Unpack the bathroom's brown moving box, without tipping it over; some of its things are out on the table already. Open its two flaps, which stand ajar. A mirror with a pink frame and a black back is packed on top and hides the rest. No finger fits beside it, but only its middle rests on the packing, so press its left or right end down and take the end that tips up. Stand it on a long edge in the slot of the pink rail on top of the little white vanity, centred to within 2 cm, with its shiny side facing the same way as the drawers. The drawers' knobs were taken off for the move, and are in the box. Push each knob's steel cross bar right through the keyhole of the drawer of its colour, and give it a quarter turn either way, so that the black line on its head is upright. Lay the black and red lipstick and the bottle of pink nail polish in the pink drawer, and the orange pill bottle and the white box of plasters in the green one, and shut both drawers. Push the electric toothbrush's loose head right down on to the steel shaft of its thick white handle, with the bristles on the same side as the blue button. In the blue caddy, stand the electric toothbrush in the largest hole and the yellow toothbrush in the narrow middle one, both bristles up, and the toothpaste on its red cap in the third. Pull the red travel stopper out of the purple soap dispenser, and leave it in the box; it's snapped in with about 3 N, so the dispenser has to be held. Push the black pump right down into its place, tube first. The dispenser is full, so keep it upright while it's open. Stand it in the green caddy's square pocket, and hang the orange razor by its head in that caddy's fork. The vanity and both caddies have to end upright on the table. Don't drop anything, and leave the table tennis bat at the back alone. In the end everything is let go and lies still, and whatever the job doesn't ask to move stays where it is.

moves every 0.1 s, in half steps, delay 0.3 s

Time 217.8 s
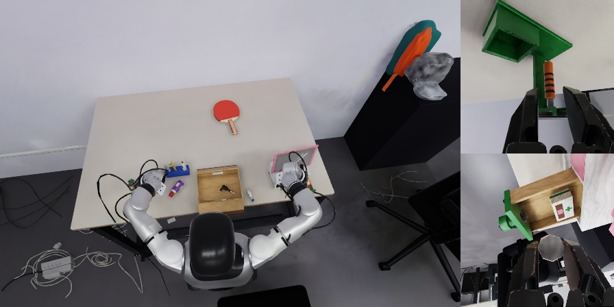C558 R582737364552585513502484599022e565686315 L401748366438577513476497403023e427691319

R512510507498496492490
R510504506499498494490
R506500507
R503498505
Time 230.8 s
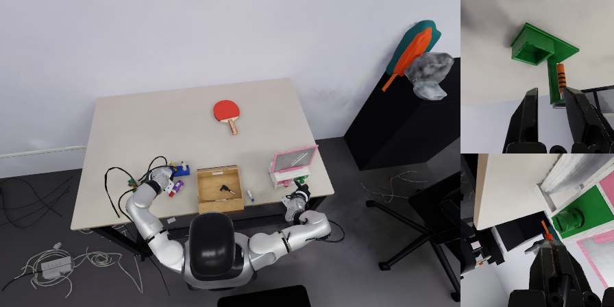C558 R585745365546549574439456567000e571692304 L412744368439578516469495405023e431688322

R506506482 L552480511498508499500
R501508487 L562474515498510499500
R503508489 L577470519496514499500
R505508488 L553478513498508499500
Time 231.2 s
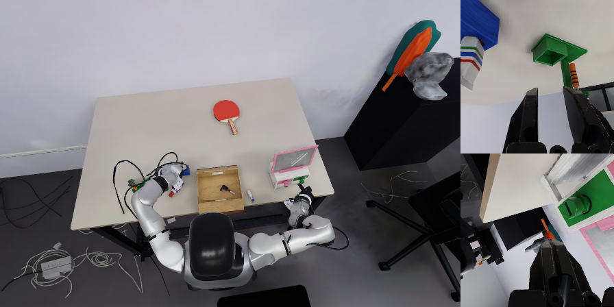C558 R587743362546548575439455566000e572690300 L422740371440578518463493407023e435686324

R505508488 L551476514498508499500
R504506491 L560472516498510499500
R502504493 L575468520497514497500
R503502497 L551476514497508497500
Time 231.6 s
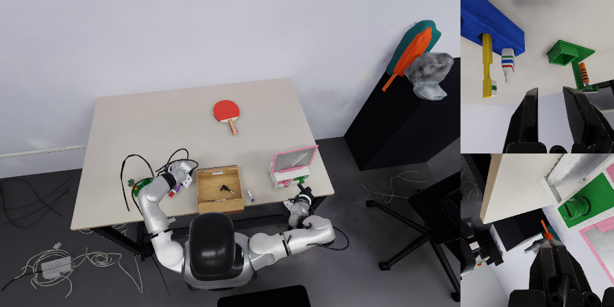C558 R587744362545549575439456566000e572690300 L433736374441578521457491410023e441684327

L552478511497508497500
L561476513497510497500
L578472515499514496500e557482506
L552478511499508496500e544482501
